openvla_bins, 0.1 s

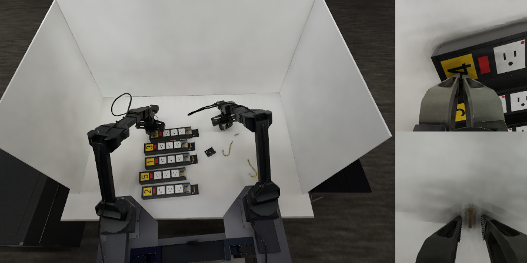R 153 -19 1224, 3 52 86, 97 -21 10, 21. L -239 19 1163, 2 52 85, 99 12 -10, 0. Camera 1071, -2 -49 -87

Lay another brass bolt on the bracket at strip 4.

128 128 128 128 128 128 0 128 128 128 128 128 128 0
